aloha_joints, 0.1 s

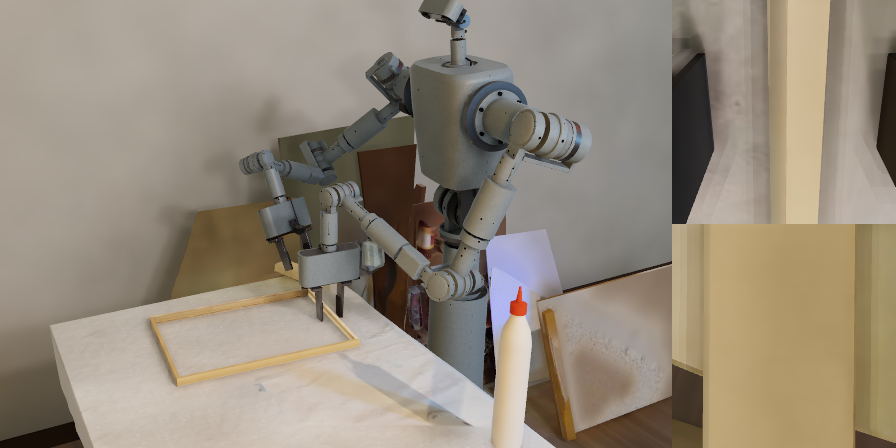R joints 140 -63 -125 -88 71 106 -75, 378 -198 46, -19 37 -91, 90 44 0, 79. L joints -114 -100 151 -97 -12 114 20, 382 72 12, 0 1 -100, -100 -7 0, 46. Camera 945 1679 875, -32 -88 -34, -94 34 0
[-1.986, -1.744, 2.632, -1.691, -0.207, 1.995, 0.358, 0.52, 2.438, -1.103, -2.189, -1.539, 1.245, 1.855, -1.309, 0.90]

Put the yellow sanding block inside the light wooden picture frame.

[-1.989, -1.746, 2.630, -1.702, -0.210, 2.006, 0.356, 0.51, 2.425, -1.102, -2.199, -1.521, 1.237, 1.831, -1.333, 0.91]
